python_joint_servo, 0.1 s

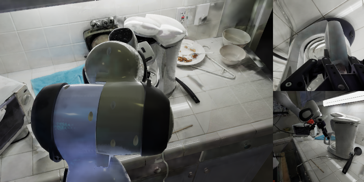R joints -24 -4 1 -138 -14 158 27, 534 -233 145, 35 -24 -91, 60 80 2, 29. Camera -209 3 908, 65 -21 -73, -31 -95 0
arm.servo_j([-0.420, -0.071, 0.013, -2.413, -0.242, 2.766, 0.465])
arm.gripper.move(0.029)

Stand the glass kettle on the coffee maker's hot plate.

arm.servo_j([-0.422, -0.060, 0.002, -2.393, -0.237, 2.736, 0.432])
arm.gripper.move(0.000)
